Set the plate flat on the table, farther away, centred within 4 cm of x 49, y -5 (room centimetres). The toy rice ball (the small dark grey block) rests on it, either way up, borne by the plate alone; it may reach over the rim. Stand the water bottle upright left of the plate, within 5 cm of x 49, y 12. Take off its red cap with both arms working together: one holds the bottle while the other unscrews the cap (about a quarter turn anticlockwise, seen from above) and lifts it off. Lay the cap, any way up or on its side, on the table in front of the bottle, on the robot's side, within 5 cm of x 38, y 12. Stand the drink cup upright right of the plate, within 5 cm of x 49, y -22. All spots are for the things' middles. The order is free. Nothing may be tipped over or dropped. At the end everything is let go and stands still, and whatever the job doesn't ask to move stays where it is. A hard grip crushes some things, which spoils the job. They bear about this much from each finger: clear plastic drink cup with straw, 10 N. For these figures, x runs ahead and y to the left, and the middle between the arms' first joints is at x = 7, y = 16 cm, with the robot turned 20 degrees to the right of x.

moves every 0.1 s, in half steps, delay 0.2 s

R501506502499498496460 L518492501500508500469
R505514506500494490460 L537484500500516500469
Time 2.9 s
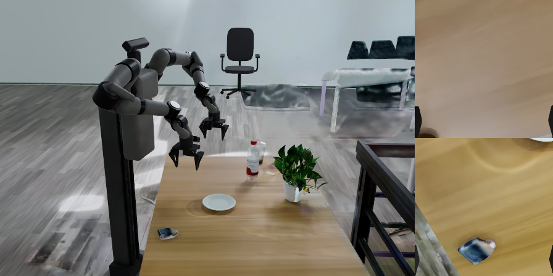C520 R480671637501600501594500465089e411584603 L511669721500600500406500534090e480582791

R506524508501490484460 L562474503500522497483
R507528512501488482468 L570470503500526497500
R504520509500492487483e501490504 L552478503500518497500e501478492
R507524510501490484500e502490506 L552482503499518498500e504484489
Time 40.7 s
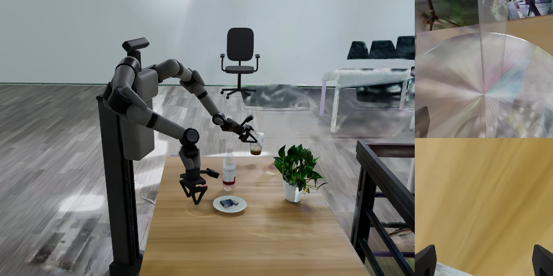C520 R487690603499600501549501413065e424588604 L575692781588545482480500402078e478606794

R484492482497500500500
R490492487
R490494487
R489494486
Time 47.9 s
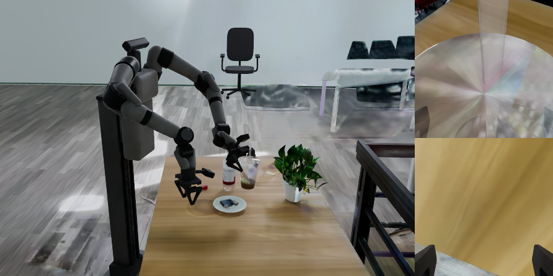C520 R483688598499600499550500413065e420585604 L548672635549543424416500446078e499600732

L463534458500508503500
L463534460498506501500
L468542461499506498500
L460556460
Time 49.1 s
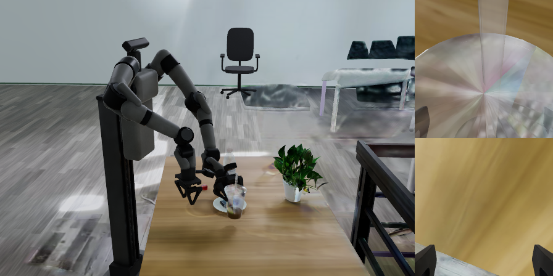C520 R483688598499600499550500413065e420585604 L533696616542544421412501453078e488619712

L476528481
L482522483
L490518490
L490512493
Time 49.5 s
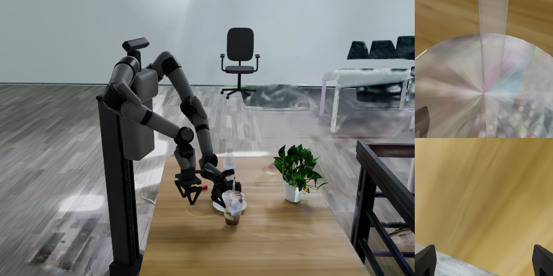C520 R483688598499600499550500413065e420585604 L530702613541544420411501454078e483623707

L490510493
L492510493
L494512495
L491512494
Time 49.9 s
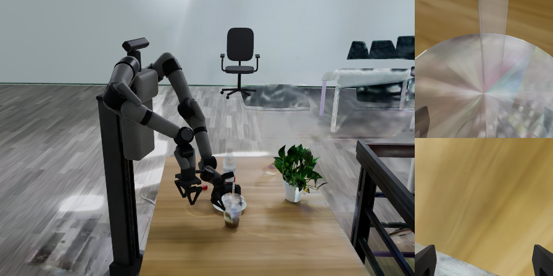C520 R483688598499600499550500413065e420585604 L530705613542544420411501454078e480624704

L491512494
L490514497
L489514498
L487512500
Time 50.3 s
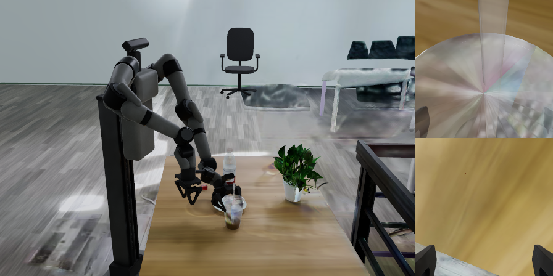C520 R483688598499600499550500413065e420585604 L530706612542543420411501454078e478625701

L488512501502502503513
L490510500501502502513
L491508502501502502507
L494508502
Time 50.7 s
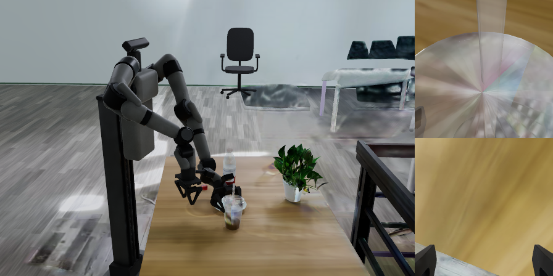C520 R483688598499600499550500413065e420585604 L529706612541543420411500455089e477625700

L496502498
L502504503
L497502500
hold
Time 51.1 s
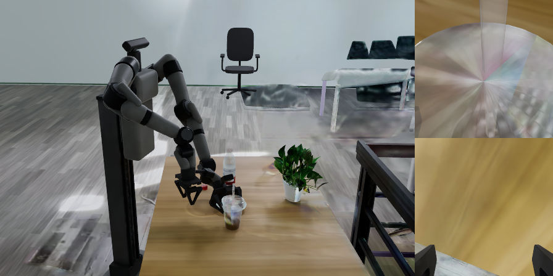C520 R483688598499600499550500413065e420585604 L529707612541544420411500455090e477625700

hold
hold
hold
L502500506
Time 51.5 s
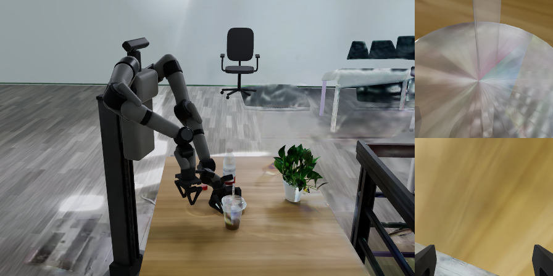C520 R483688598499600499550500413065e420585604 L529707612540543420411500455090e477625701

L505498514
L506496525
L507498532
L504498535
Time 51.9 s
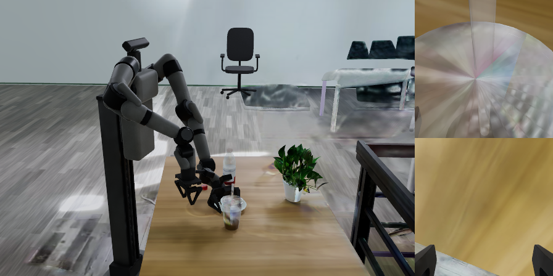C520 R483688598499600499550500413065e420585604 L527706613538543418410499457090e480626705

L500496533
L496490538
L492486546
L494468552
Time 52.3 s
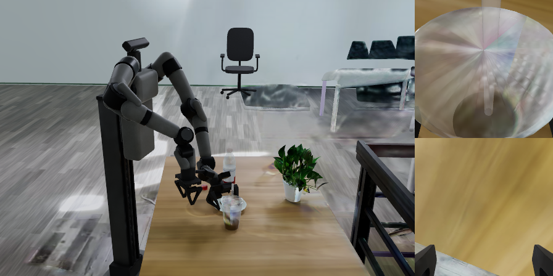C520 R483688598499600499550500413065e420585604 L524706618538544419410499457090e486624713

L497452552
L501430544
L502420539
L508428527
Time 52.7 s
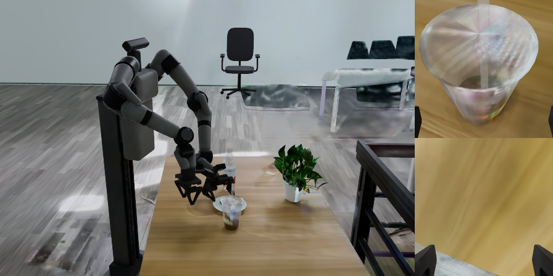C520 R483688598499600499550500413065e420585604 L520698627538545419410498457090e492615720

L510432503497498492500
L501462494
L497492502
hold
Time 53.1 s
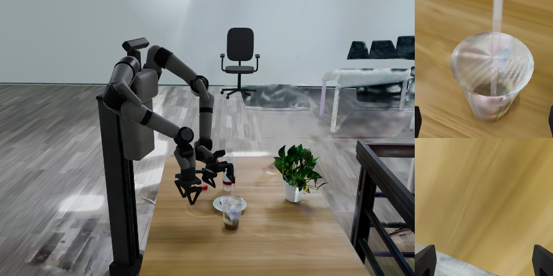C520 R483688598499600499550500413065e420585604 L520687631539543419410500457090e494600718

L502500503
L505498504
L507498502
L504498502
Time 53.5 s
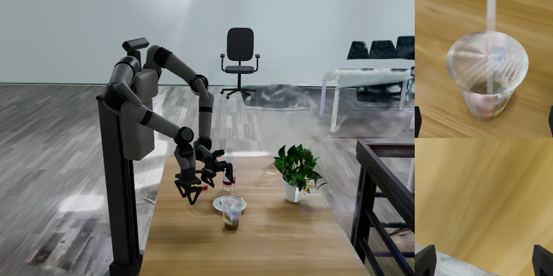C520 R483688598499600499550500413065e420585604 L520687631539544419410500456090e493599717

hold
hold
hold
hold
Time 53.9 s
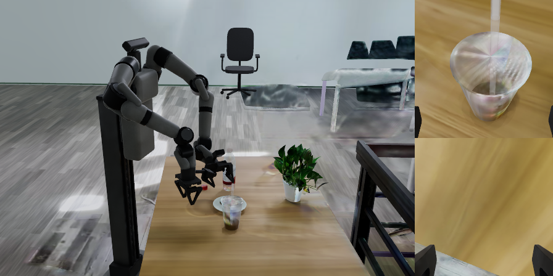C520 R483688598499600499550500413065e420585604 L521687631540543419411500455090e493599717

hold
hold
hold
hold
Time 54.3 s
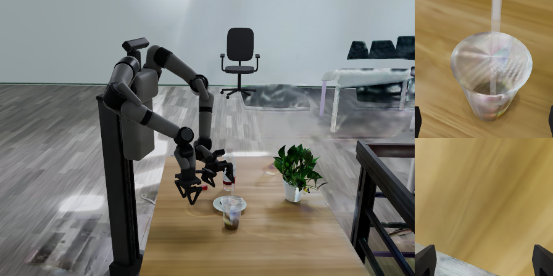C520 R483688598499600499550500413065e420585604 L521687632540543419411500455090e493599717

hold
hold
hold
hold
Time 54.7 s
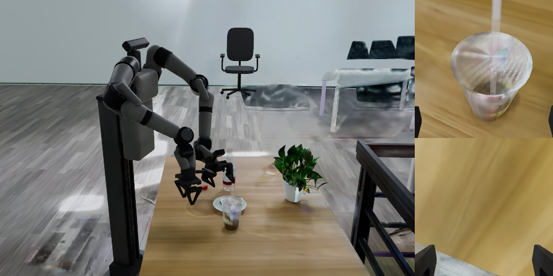C520 R483688598499600499550500413065e420585604 L521687632540543419411500455090e493599717

hold
hold
